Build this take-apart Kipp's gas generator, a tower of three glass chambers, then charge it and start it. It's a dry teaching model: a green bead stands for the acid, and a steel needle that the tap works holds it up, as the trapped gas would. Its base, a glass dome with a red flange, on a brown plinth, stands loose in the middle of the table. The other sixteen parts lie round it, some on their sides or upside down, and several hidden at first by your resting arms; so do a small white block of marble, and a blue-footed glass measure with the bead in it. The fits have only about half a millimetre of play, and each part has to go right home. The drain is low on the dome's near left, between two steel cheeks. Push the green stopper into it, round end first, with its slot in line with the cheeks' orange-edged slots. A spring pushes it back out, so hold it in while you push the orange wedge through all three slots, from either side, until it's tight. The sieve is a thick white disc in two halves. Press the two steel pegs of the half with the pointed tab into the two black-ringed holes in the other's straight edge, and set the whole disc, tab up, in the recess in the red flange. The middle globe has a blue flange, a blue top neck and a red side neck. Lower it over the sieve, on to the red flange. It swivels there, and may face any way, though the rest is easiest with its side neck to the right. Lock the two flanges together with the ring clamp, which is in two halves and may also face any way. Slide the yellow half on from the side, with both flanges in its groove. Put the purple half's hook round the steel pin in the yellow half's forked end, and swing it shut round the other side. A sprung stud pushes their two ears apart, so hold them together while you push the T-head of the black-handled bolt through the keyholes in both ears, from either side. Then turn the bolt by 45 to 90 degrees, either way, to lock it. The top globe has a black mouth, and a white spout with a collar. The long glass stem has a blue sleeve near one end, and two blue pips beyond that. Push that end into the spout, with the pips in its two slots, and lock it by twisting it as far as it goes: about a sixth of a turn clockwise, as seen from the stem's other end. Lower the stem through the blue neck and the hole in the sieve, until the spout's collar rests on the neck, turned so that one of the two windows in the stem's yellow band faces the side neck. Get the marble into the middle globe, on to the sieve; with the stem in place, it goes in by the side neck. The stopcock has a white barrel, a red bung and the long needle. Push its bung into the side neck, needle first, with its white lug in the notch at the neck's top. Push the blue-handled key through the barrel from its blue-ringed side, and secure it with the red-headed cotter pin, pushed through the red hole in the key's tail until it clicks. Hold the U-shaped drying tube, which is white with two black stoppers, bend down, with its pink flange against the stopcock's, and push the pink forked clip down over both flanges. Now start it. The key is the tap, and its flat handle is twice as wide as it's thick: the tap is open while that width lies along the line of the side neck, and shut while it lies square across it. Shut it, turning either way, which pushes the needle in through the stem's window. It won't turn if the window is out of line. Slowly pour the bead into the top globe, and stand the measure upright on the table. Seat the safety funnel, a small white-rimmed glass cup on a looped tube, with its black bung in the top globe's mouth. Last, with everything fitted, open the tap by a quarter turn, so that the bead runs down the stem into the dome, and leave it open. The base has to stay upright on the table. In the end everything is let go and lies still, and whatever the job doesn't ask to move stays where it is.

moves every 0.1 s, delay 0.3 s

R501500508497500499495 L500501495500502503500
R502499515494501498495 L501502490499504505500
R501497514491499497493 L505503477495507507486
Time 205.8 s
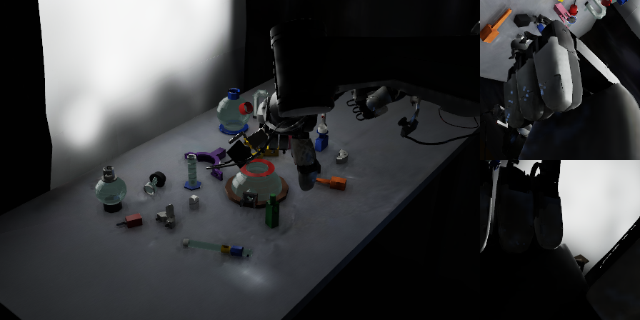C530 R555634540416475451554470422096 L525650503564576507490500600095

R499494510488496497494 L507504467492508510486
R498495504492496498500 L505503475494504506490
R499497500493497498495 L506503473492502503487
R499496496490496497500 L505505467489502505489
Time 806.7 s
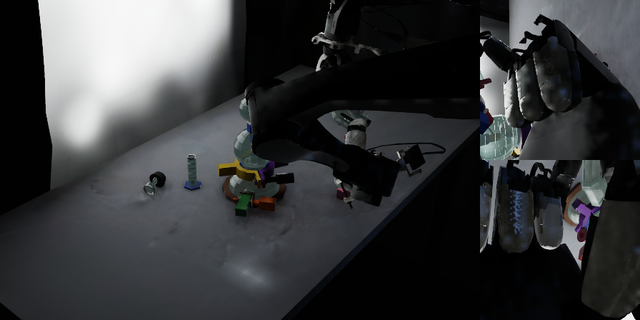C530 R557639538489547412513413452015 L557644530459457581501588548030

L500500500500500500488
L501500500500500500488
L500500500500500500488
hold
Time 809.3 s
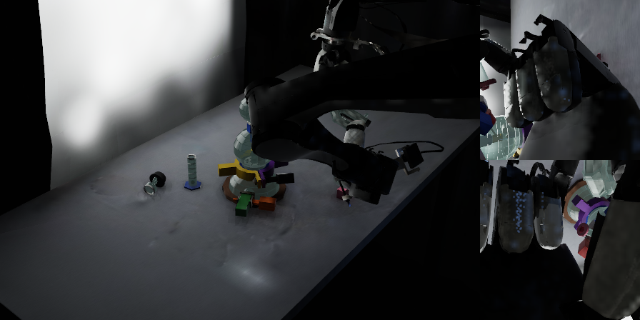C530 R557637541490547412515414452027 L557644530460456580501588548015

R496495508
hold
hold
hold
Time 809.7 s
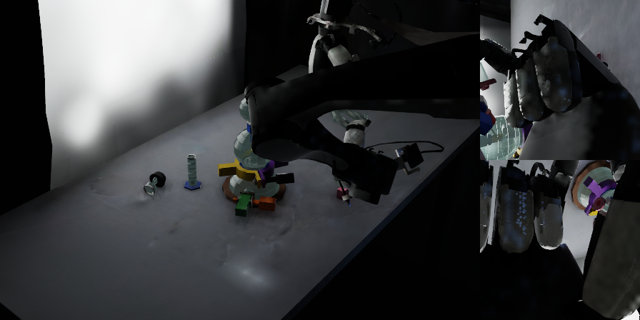C530 R555633549489547413515414451027 L557644530460456580501588548015

hold
L501499500498500496490
L501497499497501492490
L502495497495503488490
L502494496493504485490
R502500500501498502500 L502495494492504484490
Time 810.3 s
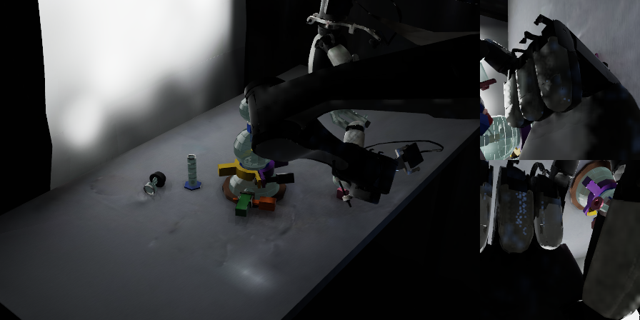C530 R555632548489547413515414452027 L557644530457461581505589545015

R503499500502495504500 L503495494492505485490
R506498500504490508500 L504496493492505485490
R507498500506487510500 L504495493492506484490
R508497500506487511500 L504495492492506484490
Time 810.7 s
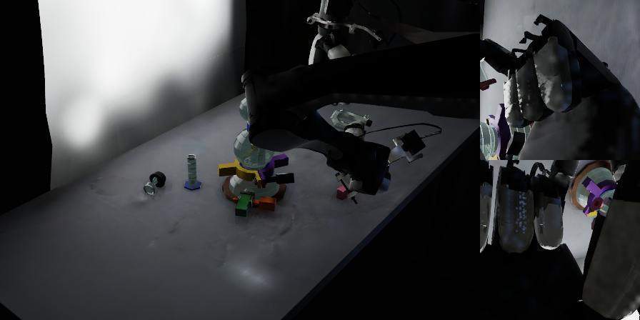C530 R556633548492548413517414451027 L558644528455481587527590534015

R508497499506487511500 L504494492493506485490
R508497499506487512500 L504493492494506484490
R509497499506486512500 L504492493495506484490
R509497499506486511500 L503490493495507484490
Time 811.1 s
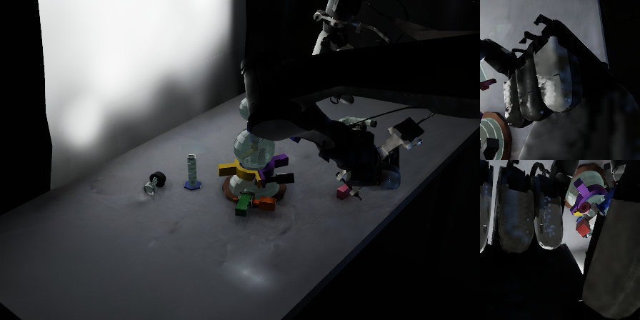C530 R559632548501554416537422450027 L560643525460501591549585520015

R509497499505487511500 L501489494495507484490
R508497499505487511500 L500486494497506483490
R508498499506487511500 L499485495498505483490
R508498498506486511500 L498485495499505483490
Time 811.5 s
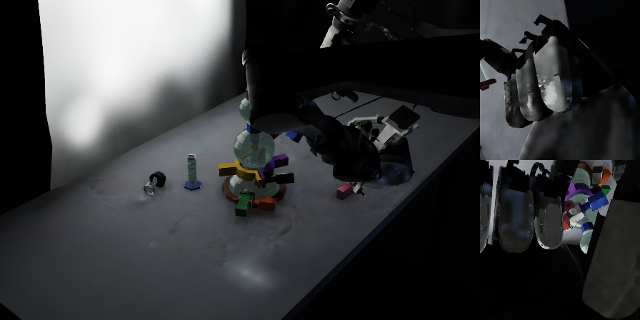C530 R562631547509562422558433454027 L563640522470517594570571509015

R508497497505486511500 L497483495500505482490
R508497497505487511500 L497484496501505482490
R508497497505487511500 L497485496501505482490
R508497496505487511500 L495486497501504482490
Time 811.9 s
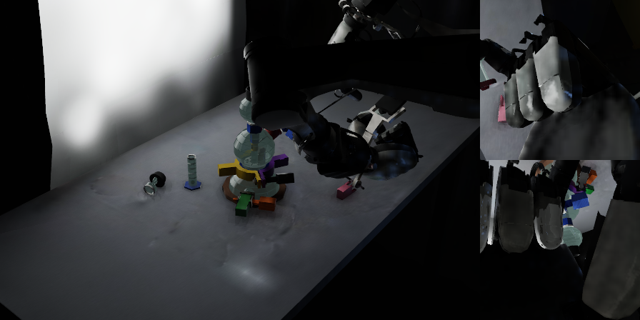C530 R565631547515569430575446462027 L563634519482525595586551502015

R508497495505487511500 L494487498501504481490
R508497495505488511500 L495490499501503481490
R507496495506488512500 L495493499501502481490
R507496495506488512500 L497499499499502481490
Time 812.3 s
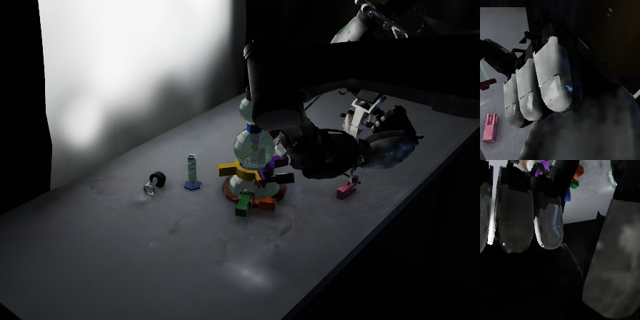C530 R567630546518577439588460475027 L561627518494527596596528498015

R507496494506488511500 L499503500498503480490
R506495495506490511500 L500503501499502488490
R504494495506491512500 L502502500500501496490
R503496496503494508500
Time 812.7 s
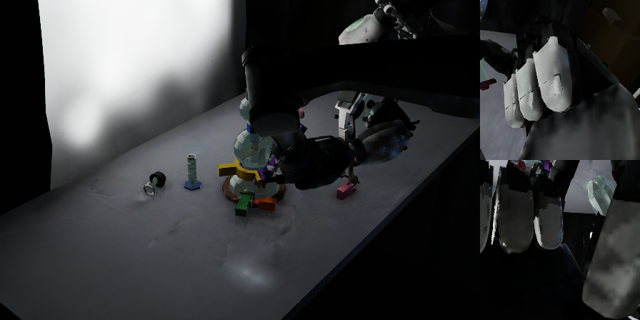C530 R569629544516585450596476490027 L559625518503528596600502496015

R503495496503495508500
R502494497505493510500
R502495497504495508500
R503498498501499503500
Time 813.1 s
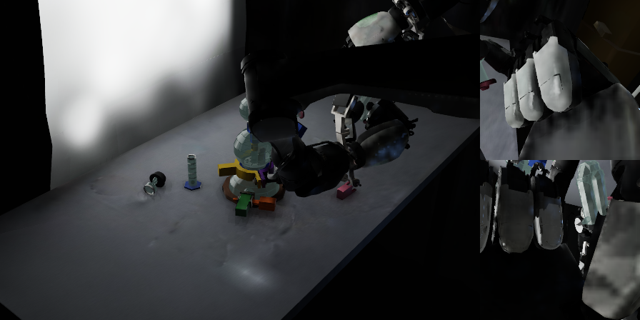C530 R570627543510590459599489500027 L559626518505528596600498495015

R502500499
hold
hold
hold
